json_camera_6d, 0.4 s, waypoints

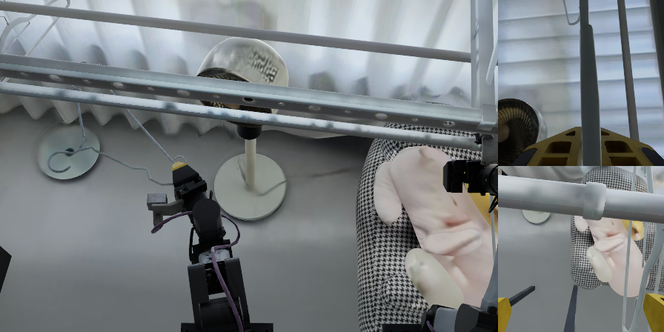R 458 19 1240, 1 -5 100, 100 -1 -1, 94. L -160 5 1393, -46 -79 41, 3 -47 -88, 6. Camera 1445, 0 -43 -90
{"right": {"position": [0.458, 0.019, 1.240], "rotation": [-0.007, -0.999, -0.051, 1.000, -0.007, -0.008], "gripper": 0.094}, "left": {"position": [-0.160, 0.005, 1.393], "rotation": [-0.887, 0.393, -0.244, 0.031, -0.474, -0.880], "gripper": 0.006}}

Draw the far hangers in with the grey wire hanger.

{"right": {"position": [0.458, 0.019, 1.240], "rotation": [-0.007, -0.999, -0.052, 1.000, -0.007, -0.007], "gripper": 0.094}, "left": {"position": [-0.207, -0.022, 1.376], "rotation": [-0.861, 0.455, -0.226, 0.027, -0.404, -0.915], "gripper": 0.000}}
